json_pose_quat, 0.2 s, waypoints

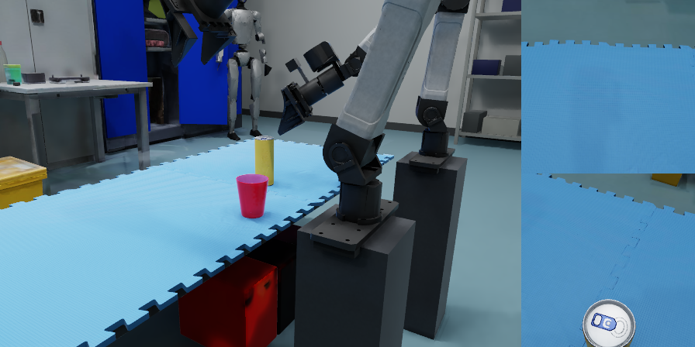R 359 -116 160, 77 35 -54, 42 -91 1, 74. L 340 249 345, 78 -1 -63, 1 -100 3, 74. Camera -213 830 357, 54 -79 -28, -82 -57 0
{"right": {"position": [0.359, -0.116, 0.160], "rotation": [0.098, -0.857, -0.191, -0.469], "gripper": 0.074}, "left": {"position": [0.340, 0.249, 0.345], "rotation": [0.010, 0.901, 0.009, 0.433], "gripper": 0.074}}

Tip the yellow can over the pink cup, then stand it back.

{"right": {"position": [0.352, -0.116, 0.159], "rotation": [0.099, -0.861, -0.191, -0.461]}, "left": {"rotation": [0.010, 0.902, 0.009, 0.432]}}
